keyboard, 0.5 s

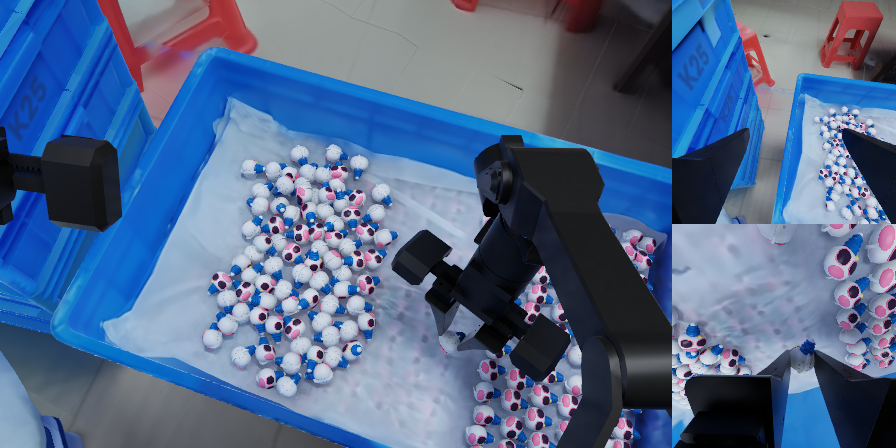R 132 617 131, -20 93 -31, 75 -6 -66, 19. L -238 388 241, 12 66 74, 99 -1 -15, 86. Camera 670, 0 92 40, 100 0 0

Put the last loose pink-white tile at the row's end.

R> d36 f7 w44 i2 e5 j2 x4
